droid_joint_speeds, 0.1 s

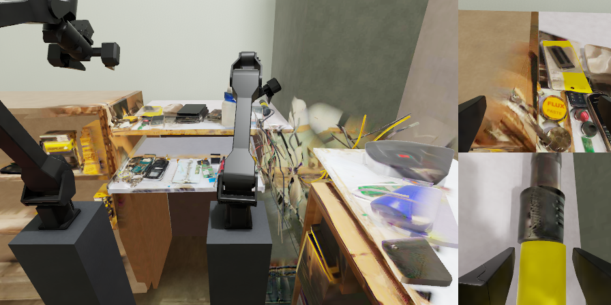R joints -6 140 126 -40 20 -24, 597 -338 140, 51 -41 -76, 5 -86 50, 45. L joints 1 69 75 -44 0 -1, 354 215 337, 79 1 -62, 3 -100 1, 86. Camera -431 -188 465, 88 0 -48, 0 -100 0

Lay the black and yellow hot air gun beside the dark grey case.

[0.00, -0.01, 0.08, -0.26, 0.03, 0.05, 0.47, 0.00, 0.00, 0.00, 0.00, 0.00, 0.00, 0.00]
